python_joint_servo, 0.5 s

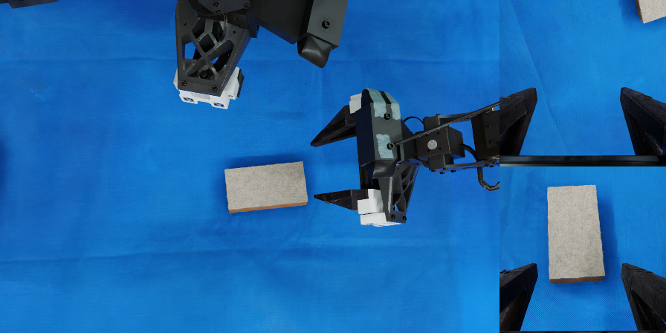R joints 1 -3 51 -5 -9 2, -7 -69 94, -2 77 -64, 100 5 2, 63. L joints 13 12 -8 -2 81 25, 90 43 199, -2 -10 -99, -98 21 0, 62. Camera -168 22 776, 23 0 -97, 1 -100 1
right.servo_j([0.012, -0.056, 0.898, -0.088, -0.161, 0.044])
right.gripper.move(0.063)
left.servo_j([0.226, 0.217, -0.146, -0.041, 1.415, 0.440])
left.gripper.move(0.062)

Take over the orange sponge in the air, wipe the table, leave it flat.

right.servo_j([0.004, -0.099, 0.899, -0.143, -0.134, 0.103])
left.gripper.move(0.063)
